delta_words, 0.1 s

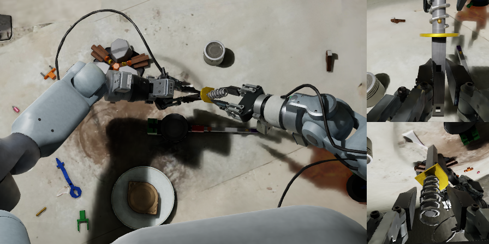R 88 1018 280, -69 62 36, -58 -18 -80, 39. L 43 1067 292, 92 39 0, -5 11 -99, 15. Camera 1204, 0 98 20, 100 0 0

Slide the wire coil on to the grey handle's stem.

R up 3 away 4 ccw 6 tipright 6 open 1 L right 0 tipaway 0 close 15
